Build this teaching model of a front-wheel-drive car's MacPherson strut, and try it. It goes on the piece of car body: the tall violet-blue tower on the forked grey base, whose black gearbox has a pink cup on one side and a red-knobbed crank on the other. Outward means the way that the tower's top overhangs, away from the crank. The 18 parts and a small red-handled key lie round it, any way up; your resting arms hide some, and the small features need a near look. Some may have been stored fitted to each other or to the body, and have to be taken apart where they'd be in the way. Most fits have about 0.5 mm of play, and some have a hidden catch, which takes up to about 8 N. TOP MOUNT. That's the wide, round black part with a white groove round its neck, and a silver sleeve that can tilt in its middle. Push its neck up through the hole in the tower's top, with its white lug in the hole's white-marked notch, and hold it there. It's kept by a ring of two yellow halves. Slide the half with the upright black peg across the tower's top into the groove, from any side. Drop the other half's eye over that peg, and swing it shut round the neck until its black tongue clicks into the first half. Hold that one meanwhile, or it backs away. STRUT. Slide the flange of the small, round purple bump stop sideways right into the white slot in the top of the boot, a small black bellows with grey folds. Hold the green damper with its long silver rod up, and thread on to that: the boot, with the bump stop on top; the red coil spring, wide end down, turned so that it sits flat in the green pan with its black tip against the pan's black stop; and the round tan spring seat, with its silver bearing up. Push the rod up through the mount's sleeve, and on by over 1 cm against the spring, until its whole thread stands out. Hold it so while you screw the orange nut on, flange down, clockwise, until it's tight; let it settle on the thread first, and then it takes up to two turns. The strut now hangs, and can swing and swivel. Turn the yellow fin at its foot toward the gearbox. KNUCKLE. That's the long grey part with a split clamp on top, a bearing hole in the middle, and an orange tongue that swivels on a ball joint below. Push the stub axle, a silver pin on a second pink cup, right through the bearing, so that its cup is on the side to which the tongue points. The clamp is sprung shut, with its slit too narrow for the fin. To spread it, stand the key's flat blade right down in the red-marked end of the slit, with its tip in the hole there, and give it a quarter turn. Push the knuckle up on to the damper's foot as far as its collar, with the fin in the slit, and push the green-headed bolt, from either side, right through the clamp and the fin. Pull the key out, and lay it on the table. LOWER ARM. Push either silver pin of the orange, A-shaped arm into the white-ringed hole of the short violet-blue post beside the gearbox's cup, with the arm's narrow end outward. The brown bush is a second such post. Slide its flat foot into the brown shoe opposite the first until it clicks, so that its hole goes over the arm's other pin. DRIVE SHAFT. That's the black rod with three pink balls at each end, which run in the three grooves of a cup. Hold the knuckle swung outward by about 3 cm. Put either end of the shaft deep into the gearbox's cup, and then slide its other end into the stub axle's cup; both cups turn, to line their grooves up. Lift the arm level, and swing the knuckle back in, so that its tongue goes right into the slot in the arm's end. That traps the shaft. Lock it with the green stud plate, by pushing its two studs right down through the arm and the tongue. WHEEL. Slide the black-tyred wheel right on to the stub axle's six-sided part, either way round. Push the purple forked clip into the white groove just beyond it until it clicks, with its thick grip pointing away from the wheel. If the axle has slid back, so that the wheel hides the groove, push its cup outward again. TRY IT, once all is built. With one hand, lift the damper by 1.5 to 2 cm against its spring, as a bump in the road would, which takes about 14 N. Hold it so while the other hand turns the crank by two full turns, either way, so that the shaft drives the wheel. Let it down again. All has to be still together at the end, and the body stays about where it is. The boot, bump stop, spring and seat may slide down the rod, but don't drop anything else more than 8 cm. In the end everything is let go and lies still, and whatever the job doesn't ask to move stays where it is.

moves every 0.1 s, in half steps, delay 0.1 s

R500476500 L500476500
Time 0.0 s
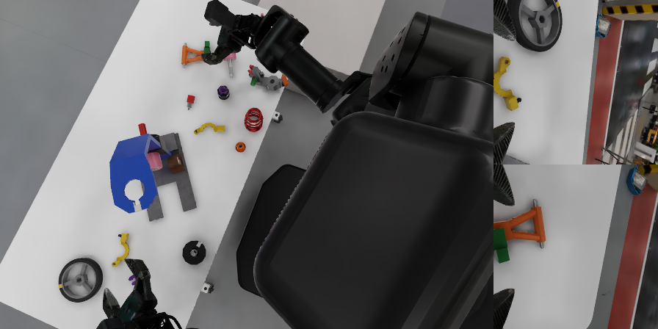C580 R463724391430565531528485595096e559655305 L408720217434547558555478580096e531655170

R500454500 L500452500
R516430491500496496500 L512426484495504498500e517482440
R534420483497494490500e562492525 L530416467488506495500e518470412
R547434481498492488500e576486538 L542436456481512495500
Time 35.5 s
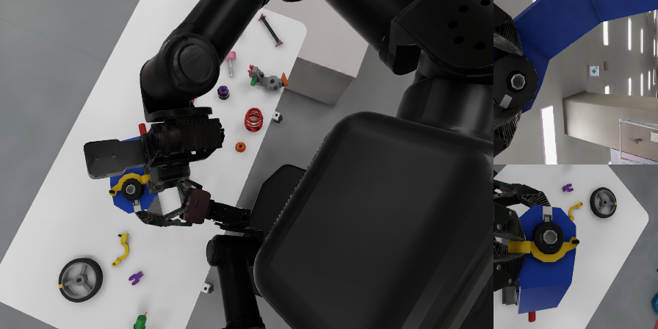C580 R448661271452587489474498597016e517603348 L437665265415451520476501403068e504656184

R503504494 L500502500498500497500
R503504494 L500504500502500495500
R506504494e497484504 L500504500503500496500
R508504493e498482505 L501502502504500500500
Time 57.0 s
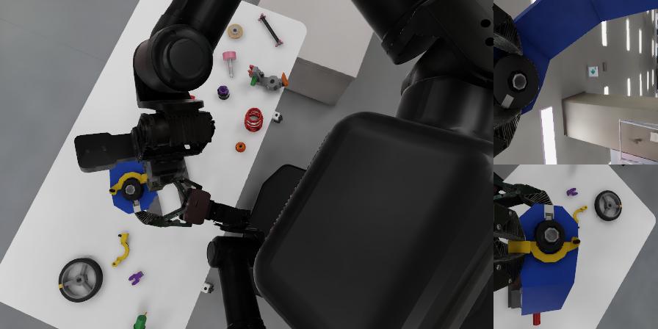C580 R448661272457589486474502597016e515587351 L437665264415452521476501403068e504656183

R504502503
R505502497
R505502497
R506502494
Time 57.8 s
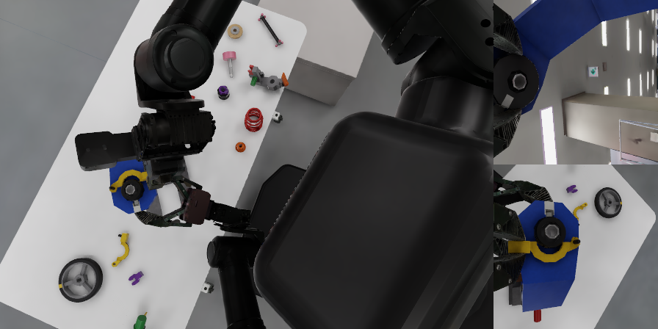C580 R448661273457589488475501597016e515587351 L437665264415452521476501403068e504656183

R507502492
R507502492
R507502492
R507502492
R505502493
R505502493
R506502494
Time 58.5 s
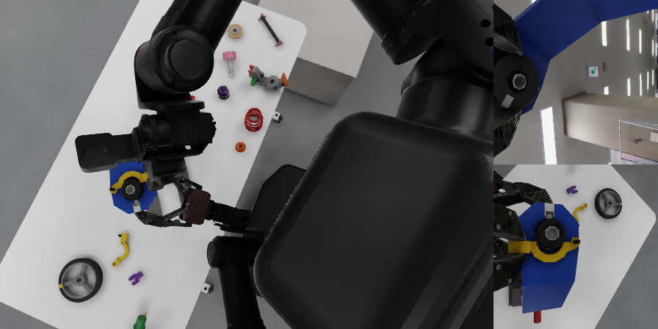C580 R448661272457589487475501597016e515587350 L437665264415452521476501403068e504656183

R504502495
R504502495
R503502498
R503502498
R503502498
R503502498
R503502498
R503502498
R503502498
R503502498
R503502498
R503502498
R504502495
R504502495
R503502494
R503502494
R505502493
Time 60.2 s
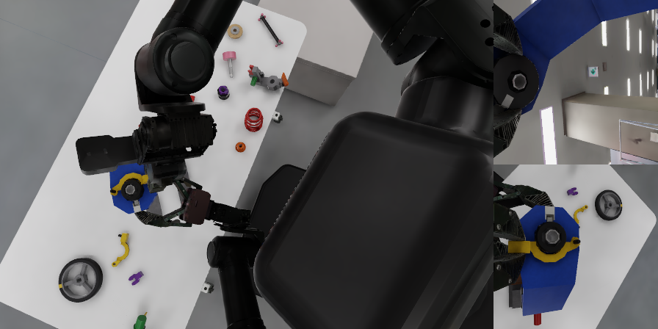C580 R448661271457589487475502597016e514587350 L437665264415452521476501403068e504656183

R505502493
R507502492
R507502492
R506502490
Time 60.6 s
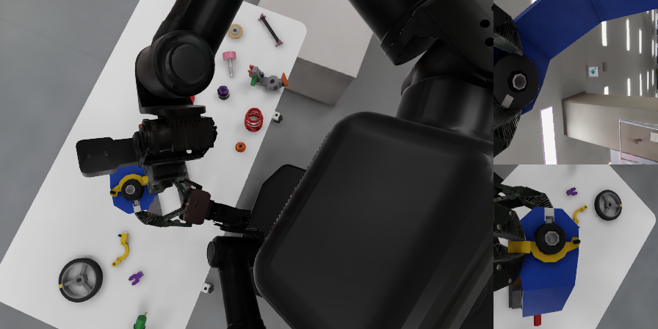C580 R448661270457589487475501597016e514587350 L437665264415452521476501403068e504656183

R506502490
R507502492
R506502494
R507502496
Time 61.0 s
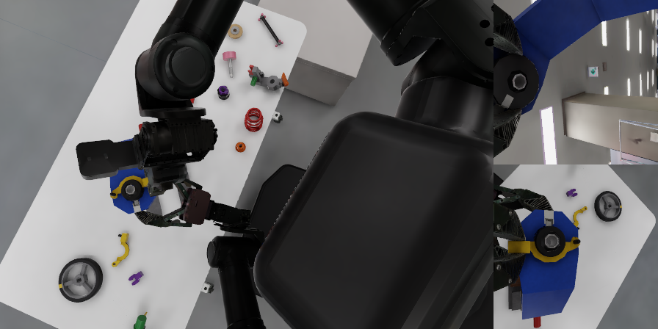C580 R448661269457589487475502597016e514587349 L437665264415452521476501403068e504656183

R507502496
R507502496
R507502496
R507502496
R507502496
R507502496
R505502497
R505502497
R507502496
R505502497
R505502497
R505502497 L498502501
R505502497 L498504501
R505502497
R505502497
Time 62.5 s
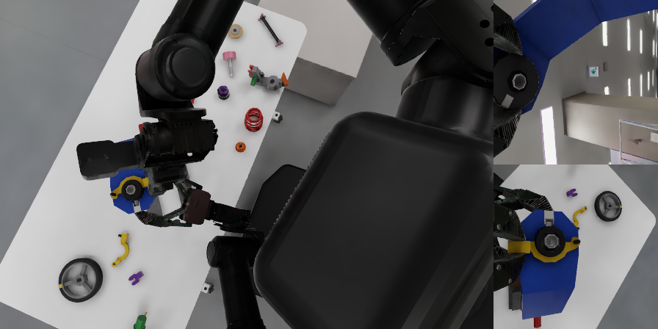C580 R448661269457589487475502597016e514587349 L437665264415452521476501403068e504656183

R505502497
R505502497
R505502497
R505502497
R505502497
R505502497
R505502497
R505502497
R505502497
R505502497
R505502497
R503500498 L501502502500500500490
R500500500 L501500502
R500500500500500500518 L501500502500500500514
R502500499500500500518 L501500502500500500509
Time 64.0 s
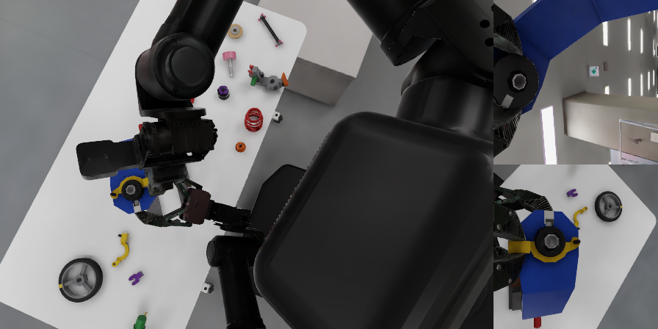C580 R449662269457589487475502597016e514587349 L437665264415451520476502403068e504656184

R500500500500500500515 L501500502500500500507
R495498503501500502507
R493496504
R493496504
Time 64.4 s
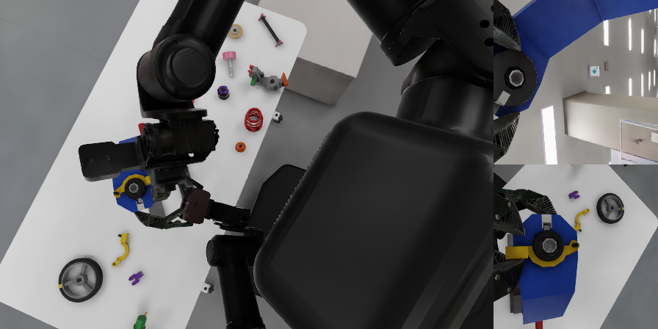C580 R449662269458590487474502597032e513588349 L436665265415451520476502403077e504656184

R495496503
R495496503
R497496502
R496496500
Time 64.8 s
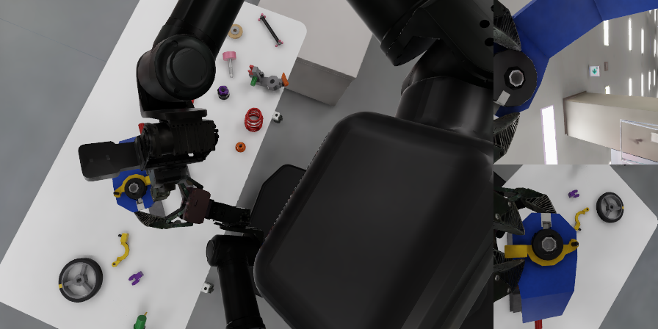C580 R449662269457590487474502597033e514587349 L437665265415451520476502403077e504656184

R497496499
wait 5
R510480501
R519460505
R521448509
R521448509
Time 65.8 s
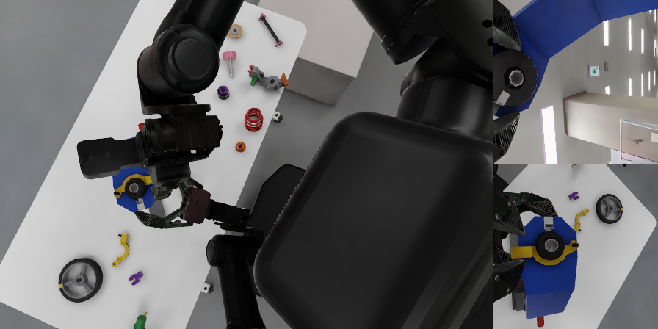C580 R452657269458590487474502597033e515585350 L437665265415451520476502403077e504656184

R511470508
R500490504
hold
hold
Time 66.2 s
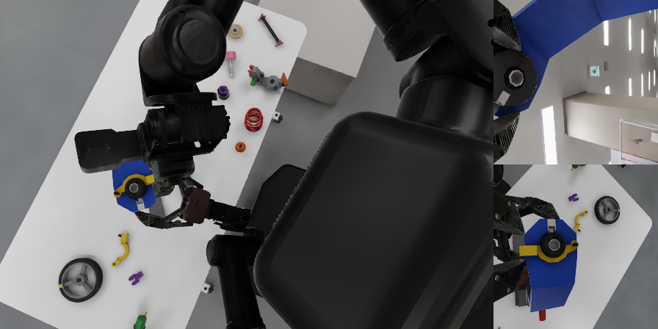C580 R453651270457589487474502597033e517582352 L437665265415451520476502403077e504656184

hold
L513510495
L526516493
L519516494
L514520492
L515524490
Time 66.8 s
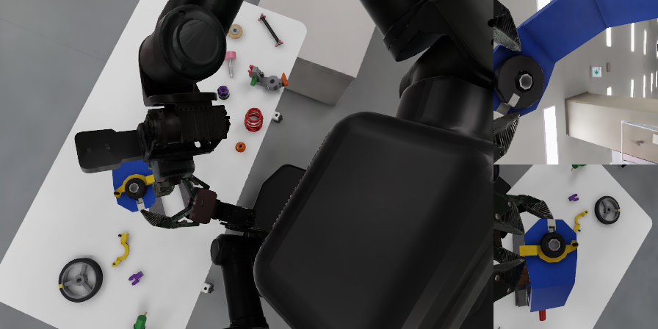C580 R453651270457589487474502597033e517582352 L441665265416450520475503403077e506656184

L517524489
L513522490
L510520490
L509520491
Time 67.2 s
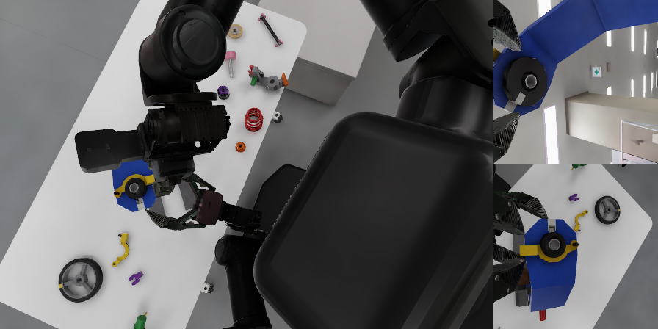C580 R453651270457589487474502597033e517582352 L444667264416450520475503403077e507657184

L510520490
L511518491
L505516493496500497477
L499514494496500497477
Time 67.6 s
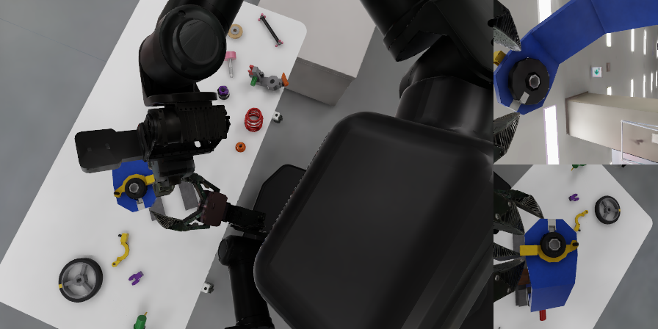C580 R453651270457589487474502597033e517582352 L447668263416450520475503403075e508657184

L496512493496498497482
L495512491496498497493
L495512491
L497508495
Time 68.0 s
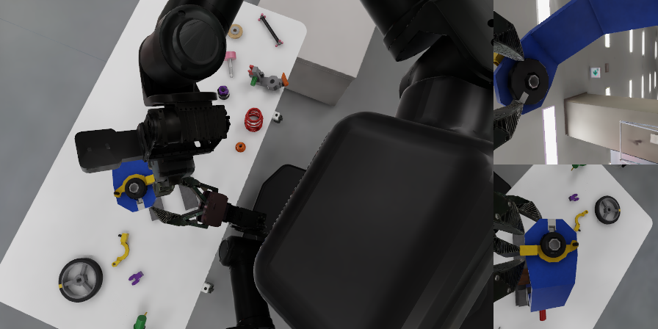C580 R453652270457589487474502597033e517582352 L446669263415451521475502403056e508657184

L498506497
L499504498
L499502498500500500488
L500500500500500500488
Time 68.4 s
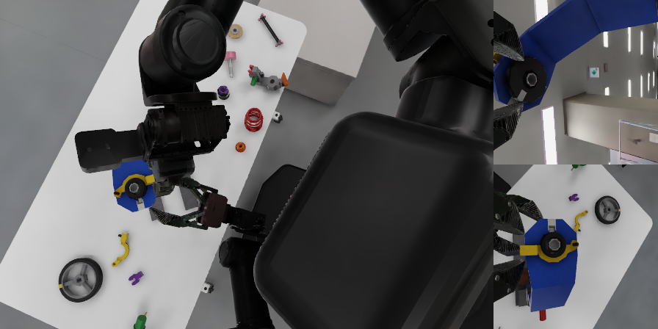C580 R453652270457589487474502597033e517582352 L446670263415451521475502403054e508657184

L500500500500500500490
hold
hold
hold
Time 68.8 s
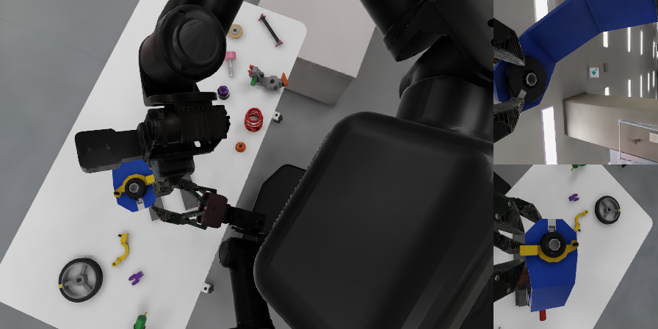C580 R453652270457589487474502597033e517582352 L446670263415451521475502403044e508657184

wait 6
L503500501499500503500e501500497
L512498500490504508500e505500484
L524494503482510512500e513500461
L540498498472516520500e520498441
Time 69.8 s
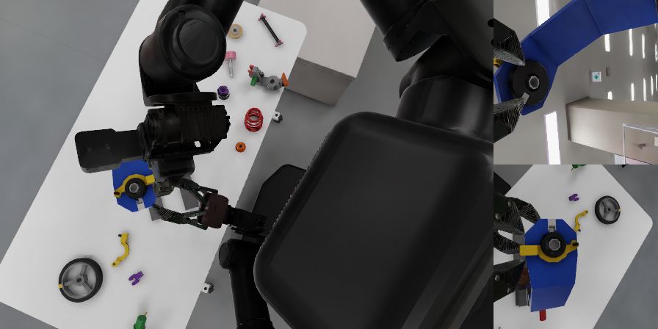C580 R453652270457589487474502597033e517582352 L448669263418449526472496404044e509657181

L554504498462520526500e524492427
L562510493453520531500e527486412
L575520490447524536500e531478403
L584534486438526541500e531468396
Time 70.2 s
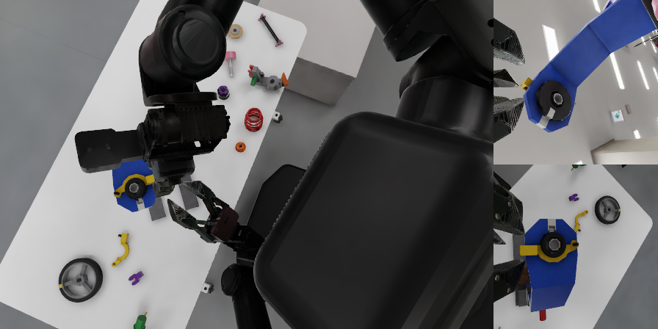C580 R453652270457589487474502597033e517582352 L461670265436446555462461416044e513654166

L582548475430524543500e530454389
L581560464426524548500e526442387
L574568452423526552500e520434393
L557572438423524554500e513424399
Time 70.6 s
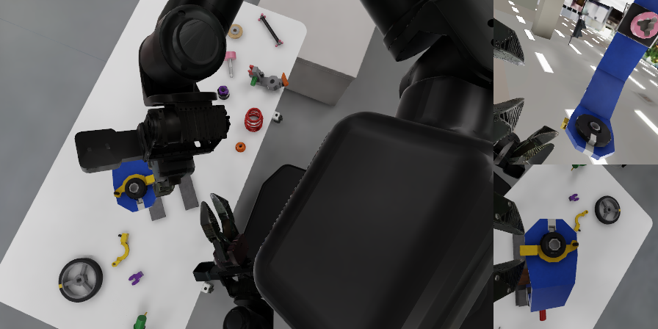C580 R453652270457589487474502597033e517582352 L479682262468468589471414458044e518645145

L538564429426522557500e503418407
L520550425432520558500e494416419
L502530430441518558500e486416430
L491508439450516558500e480418443
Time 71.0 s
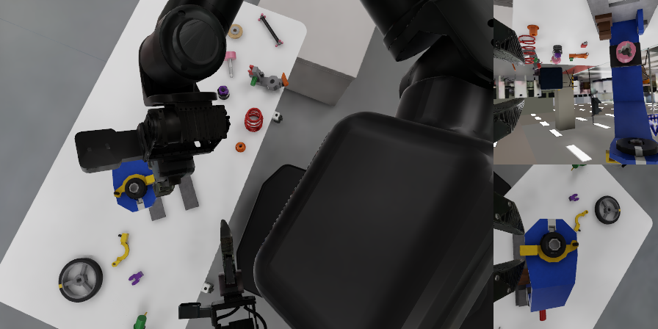C580 R453652270457589487474502597033e517582352 L486696248488511599510401513044e518629127

L483486452459514555500e474424453
L481470470468512550500e471432464
L482460485478510542500e472444474
L486458496486510533500e474456482
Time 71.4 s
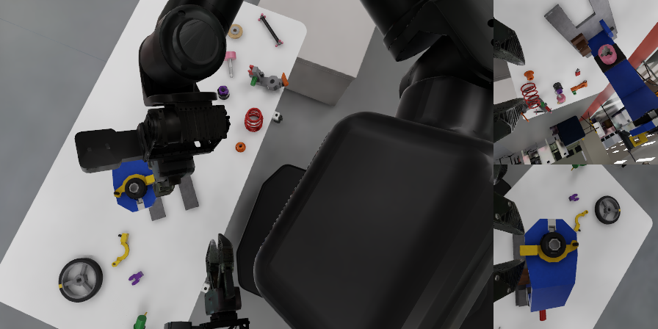C580 R453652270457589487474502597033e517582352 L481694239487535593548420537044e512614118

L491466500491508525500e480468488
L494476501495504516500e488482495
L500490500e496492497
hold
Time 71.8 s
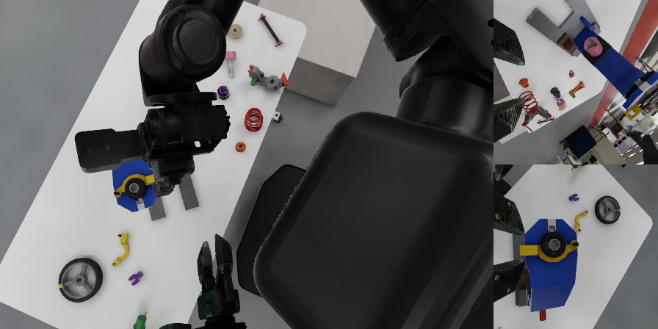C580 R453652270457589487474502597033e517582352 L479688239485538591561431539044e509608115

hold
hold
hold
L492508498498498501500e503504501
L469532490490490503500e506516506
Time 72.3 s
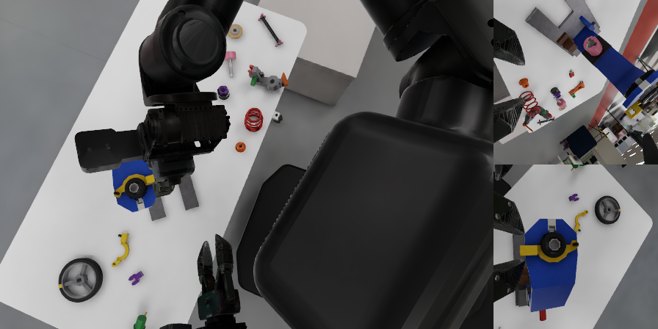C580 R453652270457589487474502597033e517582352 L479688239485538591561432539044e509609116

L439562481482480505500e511532512
L416584476476474506500e512548521
L395598471470468508500e508562530
L383602471466464510500e502574540
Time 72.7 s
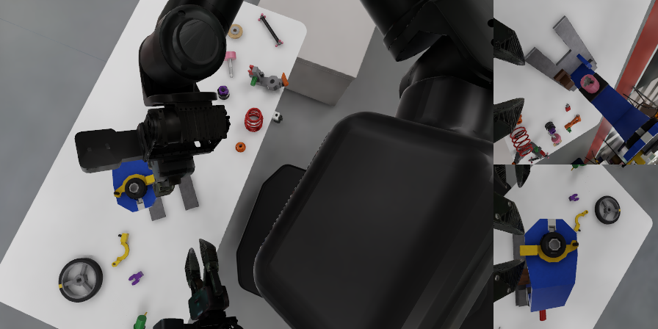C580 R453652270457589487474502597033e517582352 L466703234469551580556441559044e510616119

L382600477466464510500e492582552
L383594487465464508500e481584565
L387582499465468508500e468582575
L394562515466472510500e457574583
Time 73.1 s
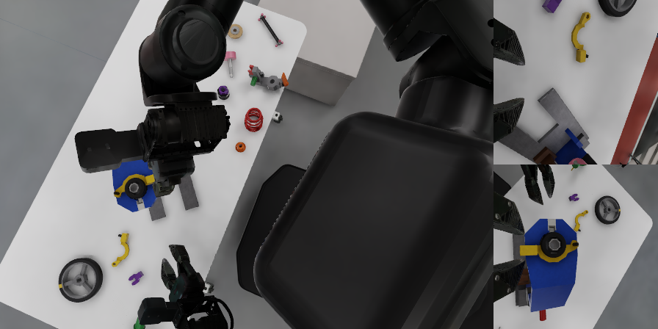C580 R453652270457589487474502597033e517582352 L442725227448568552539465585044e509631130

L401542523469476510500e449564585
L412522535472480511500e445550586
L421506535474484510500e446538580
L436494538478490510500e452526570
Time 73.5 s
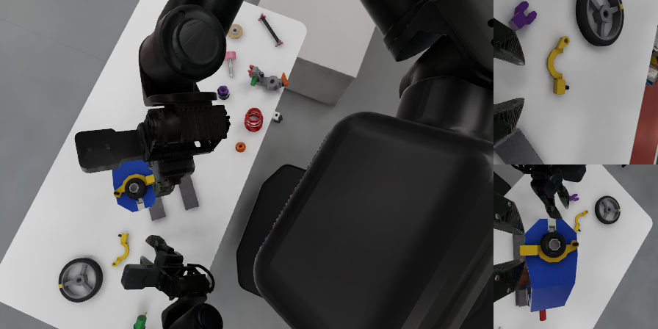C580 R453652270457589487474502597033e517582352 L423734229436573523523489597044e500643145

L450488530484494509500e463516553
L471492523491498505500e477508533
L488496511e490504515
L498500505
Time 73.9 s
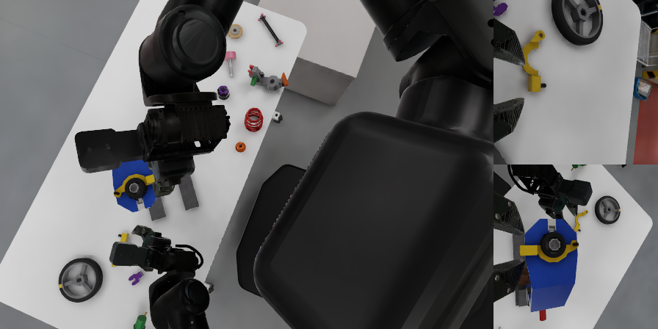C580 R453652270457589487474502597033e517582352 L415732233432572513519500598044e493646155

hold
hold
hold
hold
hold
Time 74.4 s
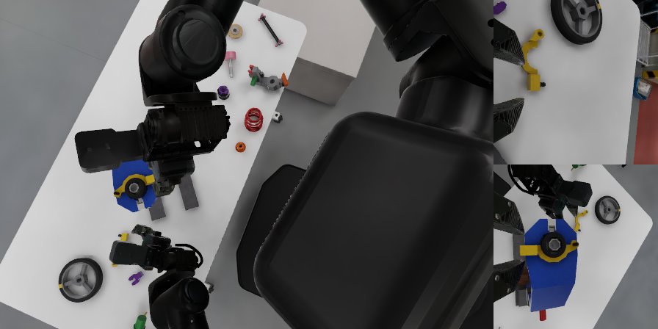C580 R453652270457589487474502597033e517582352 L415732233432572513519500598044e493647156

hold
L489510504
L479520507502500503500
L484514504
L489516501
L484514504
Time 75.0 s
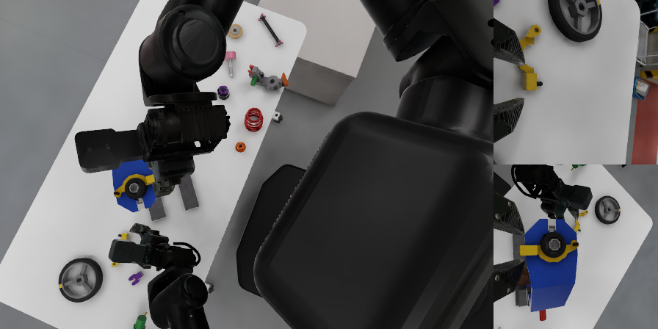C580 R453652270457589487474502597033e517582352 L412735234431571514519500598044e493648158

L484514504
L486510503
L489510504
L490506503
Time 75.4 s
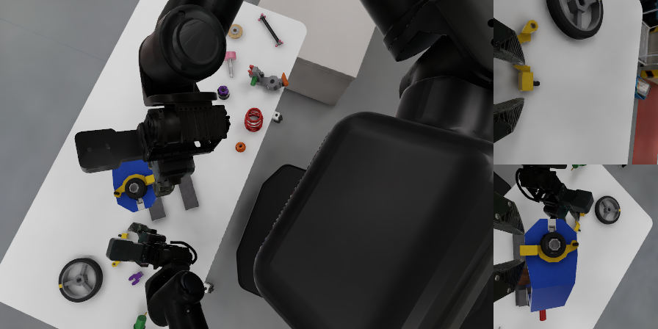C580 R453652270457589487474502597033e517582352 L409738235431571514519500598044e492648161

L490508503
L490508503
L490506503
L495502503
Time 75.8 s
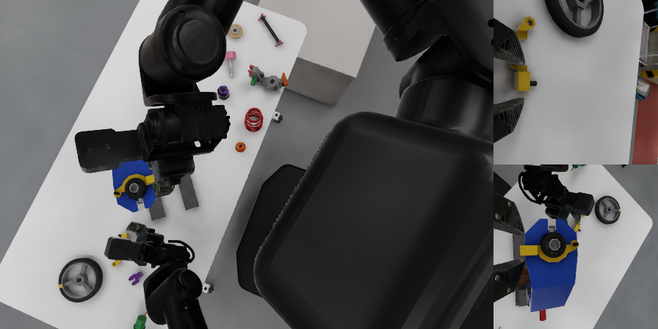C580 R453652270457589487474502597033e517582352 L408740235431571514519500598044e491649163

hold
L500500500502500499460
L500500500502500499460
L500502500500500500464
